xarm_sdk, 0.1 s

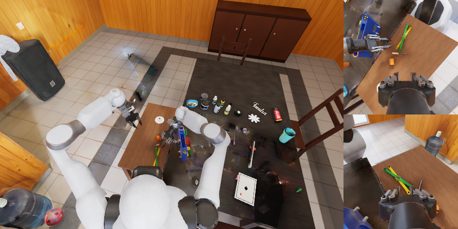R 482 -7 64, -43 50 -75, 73 68 3, 31. L 560 149 193, -2 -32 -95, -41 87 -28, 35. Camera -119 -62 1162, 63 -1 -77, 1 -100 2
right.set_servo_cartesian([481.6, -7.3, 64.2, 177.7, -40.9, 134.3])
right.set_gripper_position(298)
left.set_servo_cartesian([559.6, 148.7, 193.4, -163.5, -8.4, -157.4])
left.set_gripper_position(331)

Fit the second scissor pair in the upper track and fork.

right.set_servo_cartesian([457.0, 8.3, 55.3, 176.3, -33.3, 149.7])
right.set_gripper_position(303)
left.set_servo_cartesian([559.5, 148.6, 193.5, -163.5, -8.4, -157.4])
left.set_gripper_position(344)
